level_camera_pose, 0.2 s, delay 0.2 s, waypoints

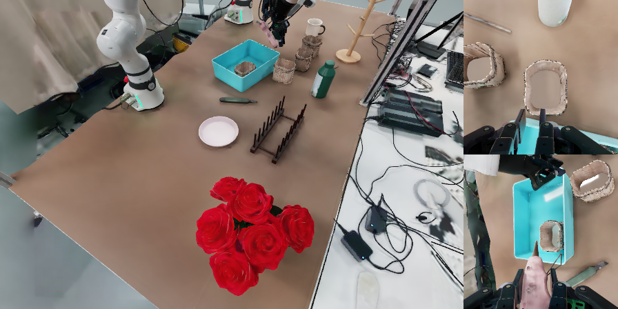R 135 419 938, -30 82 48, 59 56 -58, 34. L 251 589 1133, 26 95 -16, -54 1 -84, 20. Camera 776, -1 81 58, 100 2 0
R534605484470582548559556442034 L563647533526595484446501416020

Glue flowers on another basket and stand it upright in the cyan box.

R534605485470582548559556441000 L567653534527595484446501416020
